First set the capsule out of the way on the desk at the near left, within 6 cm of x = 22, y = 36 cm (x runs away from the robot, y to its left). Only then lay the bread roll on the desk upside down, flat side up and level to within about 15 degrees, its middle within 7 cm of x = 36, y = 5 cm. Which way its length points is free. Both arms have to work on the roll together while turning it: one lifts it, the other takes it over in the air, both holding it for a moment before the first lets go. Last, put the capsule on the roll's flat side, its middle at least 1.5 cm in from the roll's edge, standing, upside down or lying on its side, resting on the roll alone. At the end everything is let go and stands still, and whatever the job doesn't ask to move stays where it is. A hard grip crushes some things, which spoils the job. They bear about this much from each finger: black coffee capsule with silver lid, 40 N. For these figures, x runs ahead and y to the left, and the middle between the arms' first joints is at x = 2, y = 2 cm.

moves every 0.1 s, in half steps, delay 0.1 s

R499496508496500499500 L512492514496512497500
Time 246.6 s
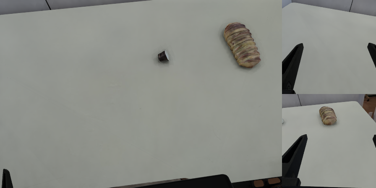C569 R590634276495502600600507505097 L418636256477505597596487524097

R498496516494500497500 L524486528493524495500
R494492531486500496500 L552474560485540490500
R492492541480498495500 L571464583479550489500
R494494560471500492500 L564472588475538492500
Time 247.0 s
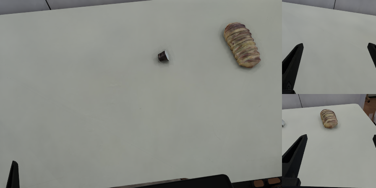C569 R589631280495505600600505505097 L427630265500512599598482502097

R492502543477498495500 L552488560480522495500
R489504551473498494500 L582486566480532497500
R487500567469496492500 L607486586478534499500
R484496587465494491500 L607492600474522500500
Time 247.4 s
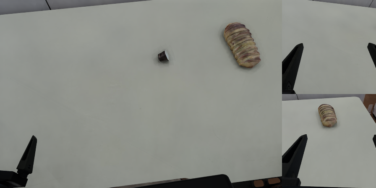C569 R588627289494517598600500506097 L439626280515525596597478490097

R483512594459492492500 L610508594473516504500
R486522597457496492500 L610510592475512505500
R488530597459496492500 L613520589477508507492
R485538595459492492500 L611526586479504509492
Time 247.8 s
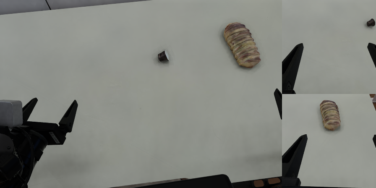C569 R585626306491537593599496511097 L458628298521540589597477488094

R483546593459492492500 L614536581480502511488
R485548593461492492500 L614538579482500512492
R483552591460490494500 L614544577482498512489
R484556587460492496500 L615546575484496512492
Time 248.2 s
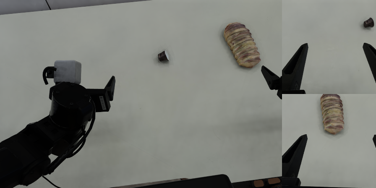C569 R581631322488556582598494519097 L479635314516553584598483493080

R484562585462492497500 L615548573486494514489
R484564583462490495500 L615550573488494514492
R485564575464492497500 L611546570490494515489
R486562571466492497500 L606544567492492515492
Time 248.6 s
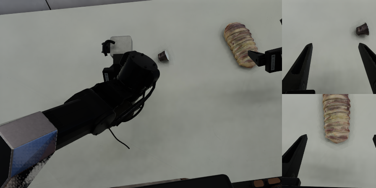C569 R578638337485572568597496525097 L498644329505561579600492500066

R488556557472494498500 L589534553494494511490
R491550547476496499500 L575528543495496509494
R494540531482496499500 L553518528497498506500
R494530525486496500500 L538508519500498502500
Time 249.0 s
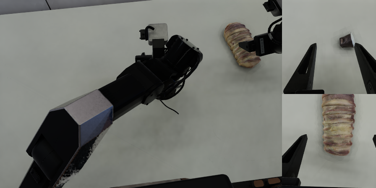C569 R576645346484581556595498530097 L512651339496565576600499506058

R496520514492498501500 L519504507
R497514506 L512496502
R498508500 L507496495
R498504500 L505496495
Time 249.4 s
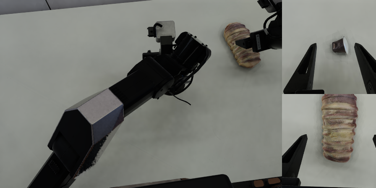C569 R576646348484582555595498530097 L513652340496565576600499506058

R498504498 L505496495
R498506498 L505496495
L505498497
hold
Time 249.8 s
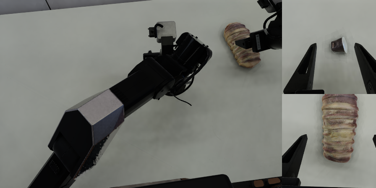C569 R576647348484582554595499531097 L514651339496565576600499506058

hold
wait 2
L505518507500504500500
L510540514500508500500
L510558518500508500500
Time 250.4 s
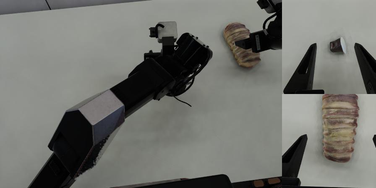C569 R576647348484583554595499531097 L516654340499563577600499502058

L507564519498506502500
L502548514
L503532510
L505524511
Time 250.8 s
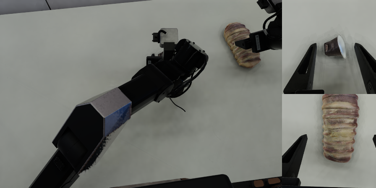C569 R576647348484583554595499531097 L517663342500565576600500500058

L503514508500500498493
L499510504500500500493
L498506502500500500486
L498504502500500500486
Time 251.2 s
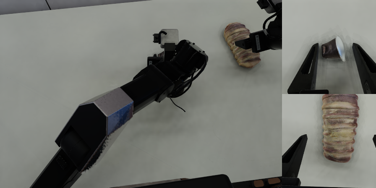C569 R576647348484583554595499531097 L518664343500564577600500500044

L498502502500500500486
L498502502500500500486
L498502502500500500486
L498502502500500500486
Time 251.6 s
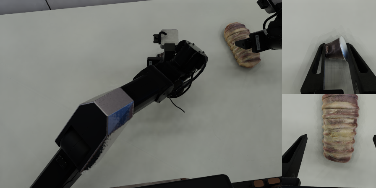C569 R576647348484583554595499531097 L517664343500564577600500500032

L498502502498500500493
L500502500498500500493
L494484497500500500493
L491468493
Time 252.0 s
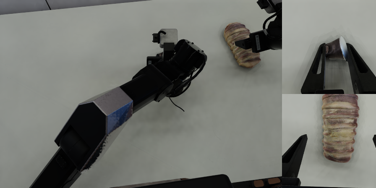C569 R576647348484583554595499531097 L517664343500565576600500500031

L489456490
L489448492
L495466495
L498484500
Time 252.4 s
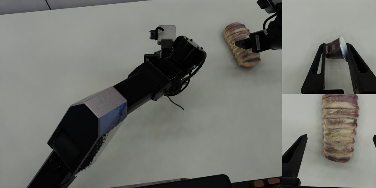C569 R576647348484583554595499531097 L515656342500564577600499500031

L500496500
hold
hold
L485496490498504502490
L470494482496508501490
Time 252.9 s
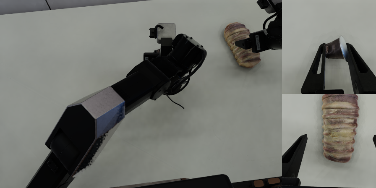C569 R576647348484583554595499531097 L514657341501565576600501499031

L437484461492514503490
L413476447489520505490
L392474434487522504490
L385478429487524504490
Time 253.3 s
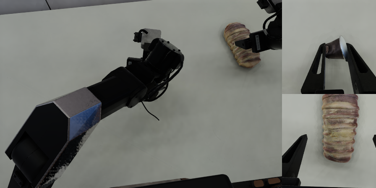C569 R576647348484583554595499531097 L498654330511572569598503481031

L383484427488524502490
L383488429490522501490
L383494429492518501490
L381498429492516501490
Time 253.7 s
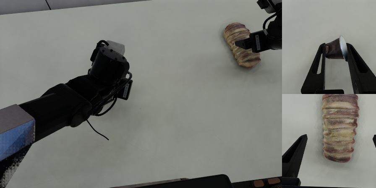C569 R576647348484583554595499531097 L479653318520576562594503466031

L383500427494512499490
L383500429499508496490
L385502429
L381504429501494496490
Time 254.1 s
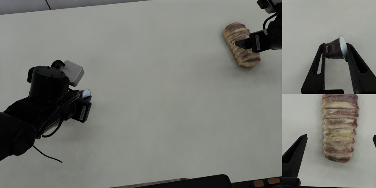C569 R576647348484583554595499531097 L457653304526578557590501457031

L383504429503486496490
L383502431505480497490
L385506431504470499490
L385514431504462499490
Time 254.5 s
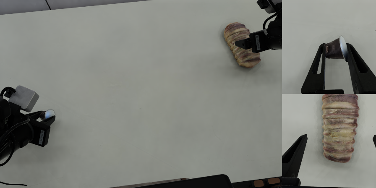C569 R576647348484583554595499531097 L435654291521576562595500468031

L405532440504466499490
L424546453502466500490
L456550470500480500490
L480546483498494500490
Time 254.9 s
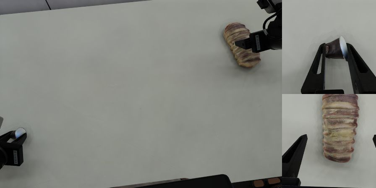C569 R576647348484583554595499531097 L420661282509574567599501486031

L493528493
L499512496
hold
hold
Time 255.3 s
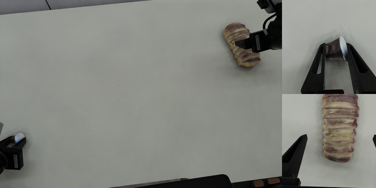C569 R576647348484583554595499531097 L419664281509575566599500487031

R502520502488502496500 L500502498500500500526
R502540502477502493500 L500502498500500500526
R503568507467502491500 L500500500500500500518
R501584506463502491500
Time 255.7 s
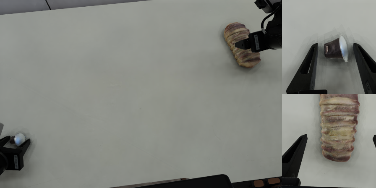C569 R577652348487588545596499529097 L419664280509575566599500487056

R499564504473502492500
R497554504484500496500 L500472500
R497544504494500497500 L500444500
R500528502498500498460 L497426506
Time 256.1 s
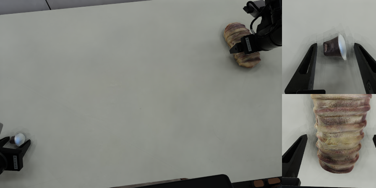C569 R577662349490593534596500528090 L420659280509576564599499487056

R499516496496500499460 L497432508
R498504500498500500460 L497448504
R496490499500500500460 L499472504
R494482497500500500460 L500488502
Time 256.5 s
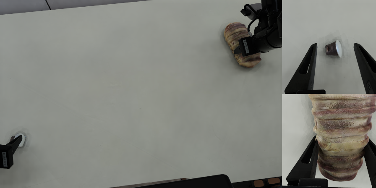C569 R577663349490594533596500528060 L419651281509575566599500487056

R492476497500500500460
R494480499502500498460
R494478501
R494478499
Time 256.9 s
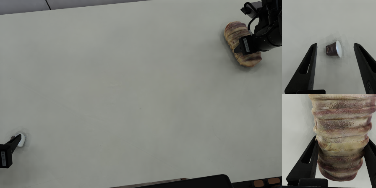C569 R576661348491594532596500528060 L419651281509575566599500487056

R494476499
R494478501
R494478501
R496482499
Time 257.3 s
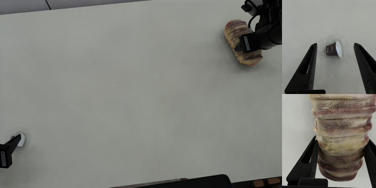C569 R575658348491594532596500528060 L419650281509575566599500487056

R498488500
R498492500
R498494502
R498494500
R500494500
R500494500
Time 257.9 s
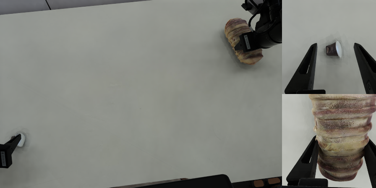C569 R575657348491594533596499528060 L419650281509575566599500487056

hold
hold
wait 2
R488490496503504508490 L513492508503498490505
R479478491508510515490 L528484516508496483505
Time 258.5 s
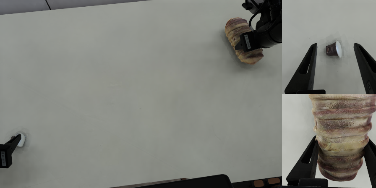C569 R575656348490594534596501527060 L420650281510574566599497488058

R460458482514518526490 L550470529512498471508
R445444474519524535490 L569460538514500462505
R432436466522522544490 L579460541510502455508
R425436461522518547490 L583462544509504453505
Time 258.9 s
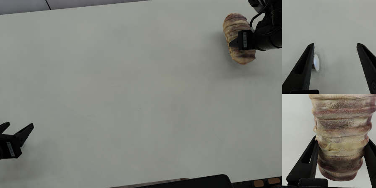C569 R566649344476586545597522510060 L432643288526564573596472491067

R423440457515516549490 L583468544505504450508
R420444454513512550490 L583472544501504450506
R416450454511506552490 L583478542497506451508
R414456451507502553490 L583484542493508452505
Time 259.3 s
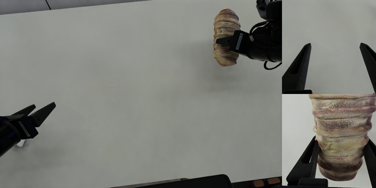C569 R551639337454569556584555502060 L448635297547548574579439490076

R414460451501498553490 L581486542489508452507
R414464451499496552490 L581486542487506452505
R412468451495492552490 L581486542486508454508
R411474447491486551490 L581488542484510455506
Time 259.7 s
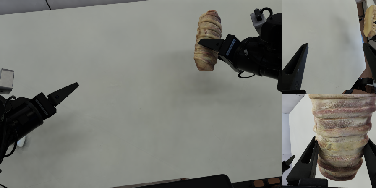C569 R534632330432547555557582499060 L463631305564534569552415494085

R412478449487482551490 L581490544480510457508
R412482449483480548490 L581490544480510457505
R412492451478476543490 L579490543478510456507
R410496451476472541490 L579492541476512458505
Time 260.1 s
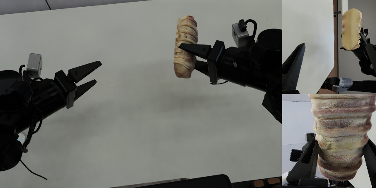C569 R518624320413523543523597494060 L479628313577520561521402506094

R419502458477472533490 L569494538479512465500
R429508462478474525490 L562496533482512471500
R447512472483480518490 L545498525487508480500
R458512480488484510490 L534500519490506486500
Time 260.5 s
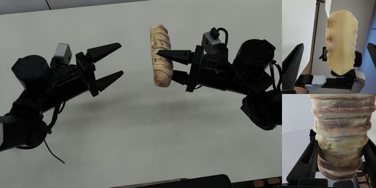C569 R505621313404507526503599484060 L490626320584510553500402519096

R477514491492492503490 L517500510495504493500
R490512497 L505502505
R498506500 L500502500
hold
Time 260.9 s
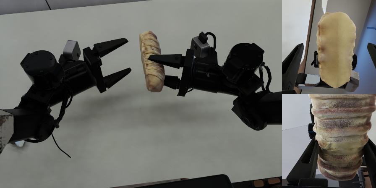C569 R503623312403507522503598480060 L493626321585509551497402521096

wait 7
L516500502
L534498505502500500500
L556498506504502501500
L570498508
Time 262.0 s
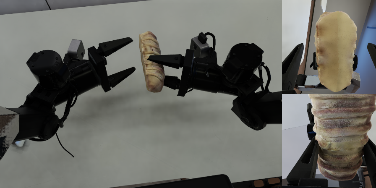C569 R503623312403507522503598480060 L498625322585508551497402519096

L558500506
L540498504
L518498501500502500460
L506498501500500500460
